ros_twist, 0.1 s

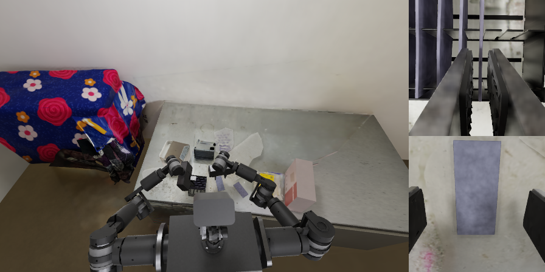R 450 -103 82, 6 0 -100, 12 -99 1, 59. L 408 81 81, -5 -33 -94, -99 16 0, 8. Camera -113 35 1246, 62 -4 -79, -5 -100 0

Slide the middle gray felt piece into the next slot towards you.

right_twist: {linear: {x: 0.065, y: -0.009, z: -0.221}, angular: {x: 0.00, y: 0.00, z: 0.00}}
right_gripper: {position: 0.059}
left_twist: {linear: {x: 0.000, y: 0.000, z: 0.000}, angular: {x: 0.00, y: 0.00, z: 0.00}}
left_gripper: {position: 0.007}
